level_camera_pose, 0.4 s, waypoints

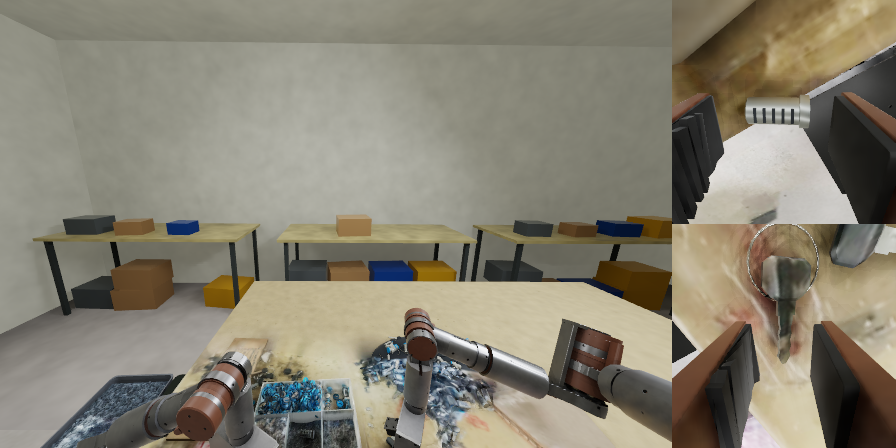R 162 603 379, -2 100 0, 47 1 88, 23. L -167 602 326, 0 100 1, 87 0 -49, 45. Base. Camera 634, 0 21 98, 100 -1 0
R540651345498600500547501588023 L458651332500600501587500451045 B500500500

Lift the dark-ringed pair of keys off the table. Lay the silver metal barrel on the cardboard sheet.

R541653345498600500548500588022 L458653332500600501587500451045
